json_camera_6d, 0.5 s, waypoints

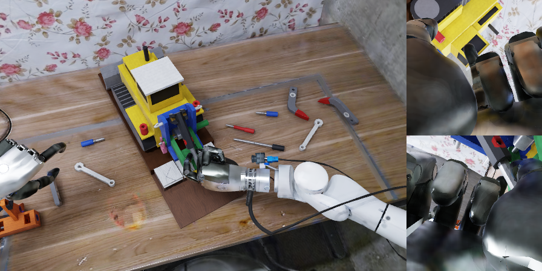R -23 47 882, -54 -35 76, 83 -34 44, 9, tips 54 -145 237, 54 -164 238, 48 -134 149, 70 -130 139, 78 -143 115. L -331 57 778, 29 -15 94, 30 -92 -24, 38, tips -28 133 240, -28 180 240, -7 147 143, 14 148 139, 24 161 123. Camera 893, 0 -56 -83
{"right": {"position": [-0.023, 0.047, 0.882], "rotation": [-0.102, -0.873, -0.477, 0.832, -0.338, 0.439], "gripper": 0.009, "thumb": [0.054, -0.145, 0.237], "index": [0.054, -0.164, 0.238], "middle": [0.048, -0.134, 0.149], "ring": [0.070, -0.130, 0.139], "little": [0.078, -0.143, 0.115]}, "left": {"position": [-0.331, 0.057, 0.778], "rotation": [-0.908, -0.352, 0.226, 0.298, -0.923, -0.243], "gripper": 0.038, "thumb": [-0.028, 0.133, 0.240], "index": [-0.028, 0.180, 0.240], "middle": [-0.007, 0.147, 0.143], "ring": [0.014, 0.148, 0.139], "little": [0.024, 0.161, 0.123]}}

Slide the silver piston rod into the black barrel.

{"right": {"position": [-0.025, 0.047, 0.888], "rotation": [-0.107, -0.859, -0.501, 0.829, -0.355, 0.432], "gripper": 0.000, "thumb": [0.054, -0.144, 0.238], "index": [0.054, -0.164, 0.238], "middle": [0.048, -0.134, 0.149], "ring": [0.070, -0.130, 0.139], "little": [0.078, -0.143, 0.115]}, "left": {"position": [-0.331, 0.057, 0.778], "rotation": [-0.908, -0.351, 0.226, 0.297, -0.924, -0.243], "gripper": 0.041, "thumb": [-0.028, 0.133, 0.240], "index": [-0.028, 0.179, 0.240], "middle": [-0.007, 0.148, 0.143], "ring": [0.014, 0.148, 0.139], "little": [0.024, 0.161, 0.123]}}
